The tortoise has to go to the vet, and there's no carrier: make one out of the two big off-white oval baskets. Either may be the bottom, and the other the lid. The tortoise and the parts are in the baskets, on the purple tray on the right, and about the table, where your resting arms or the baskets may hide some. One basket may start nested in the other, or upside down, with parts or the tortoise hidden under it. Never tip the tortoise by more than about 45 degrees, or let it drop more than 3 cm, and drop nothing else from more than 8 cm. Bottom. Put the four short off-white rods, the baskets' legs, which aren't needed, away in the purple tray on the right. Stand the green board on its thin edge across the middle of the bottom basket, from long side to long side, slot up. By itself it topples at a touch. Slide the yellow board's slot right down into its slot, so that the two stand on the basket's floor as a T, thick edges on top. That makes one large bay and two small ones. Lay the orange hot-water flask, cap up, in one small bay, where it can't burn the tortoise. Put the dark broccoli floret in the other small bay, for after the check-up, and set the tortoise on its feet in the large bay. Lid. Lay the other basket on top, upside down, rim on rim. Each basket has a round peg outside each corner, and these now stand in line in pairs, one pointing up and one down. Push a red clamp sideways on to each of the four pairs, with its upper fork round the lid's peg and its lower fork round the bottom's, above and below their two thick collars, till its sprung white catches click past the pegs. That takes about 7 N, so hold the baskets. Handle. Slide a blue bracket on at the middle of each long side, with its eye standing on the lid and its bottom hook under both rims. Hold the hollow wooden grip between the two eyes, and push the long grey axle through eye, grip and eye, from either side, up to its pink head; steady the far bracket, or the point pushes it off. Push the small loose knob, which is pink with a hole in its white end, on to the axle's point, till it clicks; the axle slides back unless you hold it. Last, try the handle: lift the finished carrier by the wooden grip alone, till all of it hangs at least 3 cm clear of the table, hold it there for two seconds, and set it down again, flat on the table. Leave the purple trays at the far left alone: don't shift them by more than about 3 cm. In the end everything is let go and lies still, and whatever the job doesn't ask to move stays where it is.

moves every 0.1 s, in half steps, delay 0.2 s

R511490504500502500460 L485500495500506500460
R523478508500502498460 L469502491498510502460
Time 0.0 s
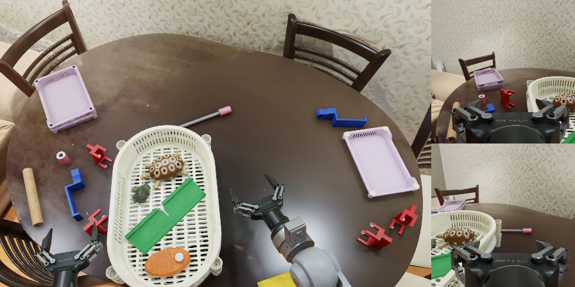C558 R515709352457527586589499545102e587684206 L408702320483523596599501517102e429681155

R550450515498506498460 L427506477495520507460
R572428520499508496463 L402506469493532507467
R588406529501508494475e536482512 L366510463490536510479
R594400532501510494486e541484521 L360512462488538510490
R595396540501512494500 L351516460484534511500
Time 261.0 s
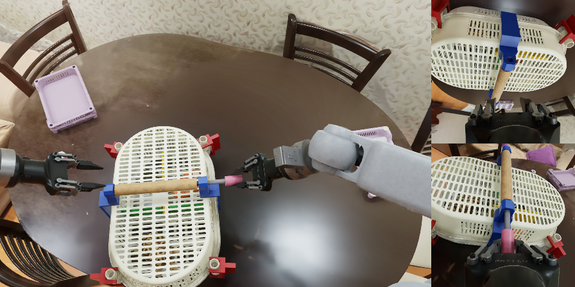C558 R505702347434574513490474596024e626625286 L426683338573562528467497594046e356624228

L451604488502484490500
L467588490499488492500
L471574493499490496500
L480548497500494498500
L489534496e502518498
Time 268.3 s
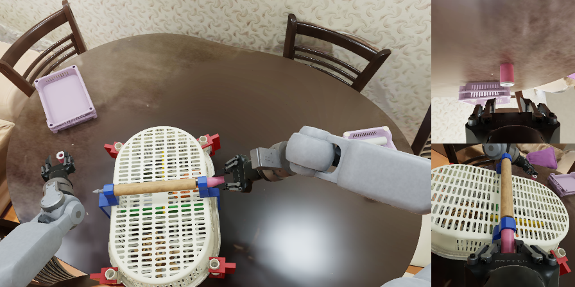C558 R493702346434574513490474596024e621629295 L365740388461541582410499457046e376665249

L487560514
L486554508
L485540504
L490530500
L496526501
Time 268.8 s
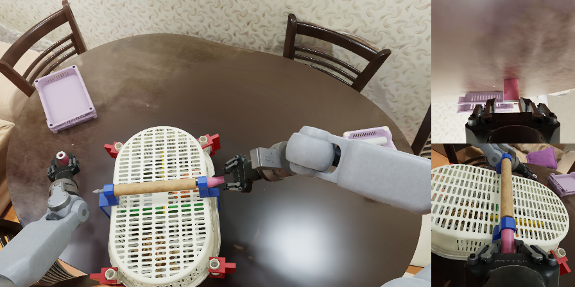C558 R493702346434574513490474596024e621629295 L364749392461541582410499457046e382670254

L496516497
L496508497
L498504498
L500504498
L502504498
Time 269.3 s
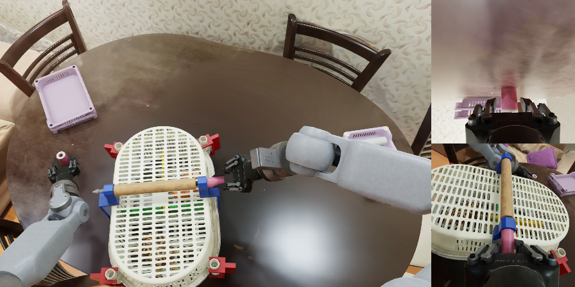C558 R493702346434574513490474596024e621629295 L363753393460541582410499457046e385671255

L502504498
L502504498
L502504498
L500504498
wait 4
L500500498502500500460
L500500500502500500460
L500502500500500500465
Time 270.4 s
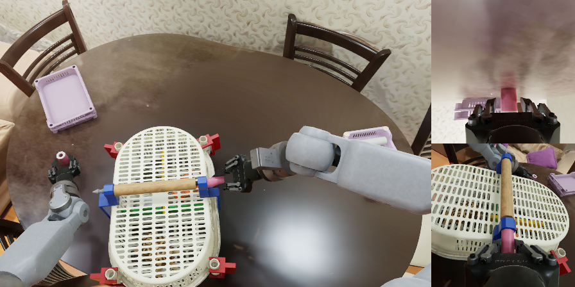C558 R493702346434574513490474596024e621629295 L363753393460540582410499457035e385672255

L500500500500500500472
L500500500500500500472
L500500500500500500472
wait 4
L500486498498500498490
L500470498499500496490
L495434493505496472490
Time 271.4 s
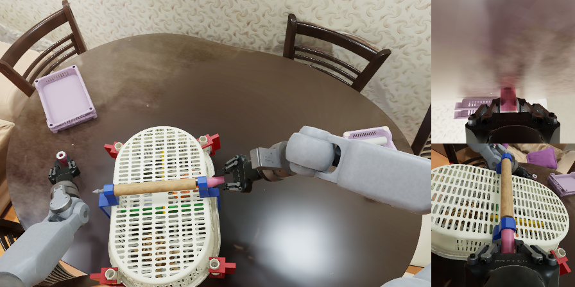C558 R493702346434574513490474596024e621629295 L364753392461541582410499457029e383670253

L496408489508492451490
L501378484512492441490
L521368483517494434490
L524364480520494432490
L520372475517494434490
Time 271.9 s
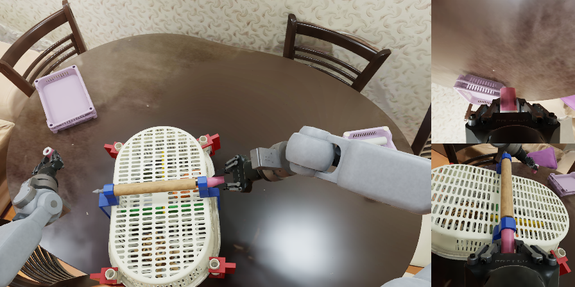C558 R493702346434574513490474596024e621629295 L362732387475550583422540452029e371662240

L517370470517492434490
L516372466517492434490
L520380457519488436490e481476422
L521384447519484436490e486476418
L529392438517484436490
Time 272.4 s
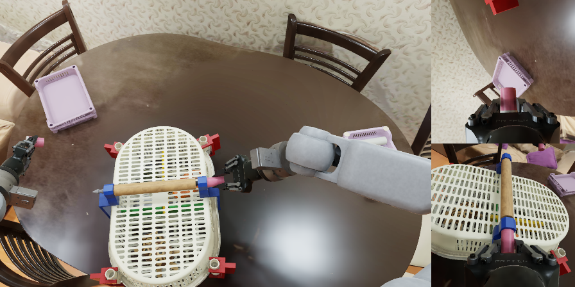C558 R493702346434574513490474596024e621629295 L366701378497545589468584456029e362652220

L528392434517482438490
L539404440515480438490
L549414450515482438490
L561428466513482437490
L563440478510480439490
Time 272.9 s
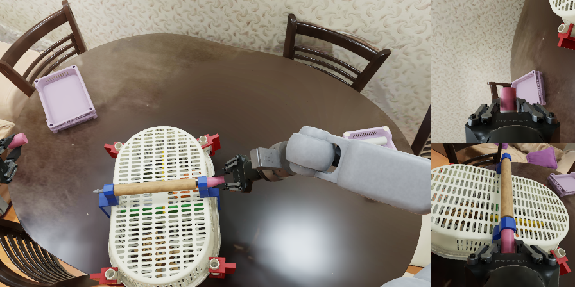C558 R493702346434574513490474596024e621629295 L373676363503531595532590470029e359643202

L565456485512478439490
L557468487514476440490e516552489
L546490481517474438490e527574486
L530500477516470440490
L521512473516470442490
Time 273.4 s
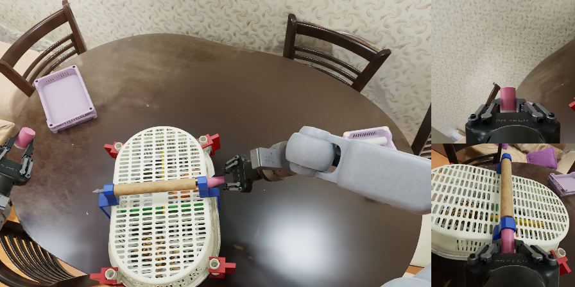C558 R493702346434574513490474596024e621629295 L385666359495519598581558493029e363649197

L519510471518468442490
L516506466516468440490
L518494465517470438490
L516484464517472438490
L519480463517472438490
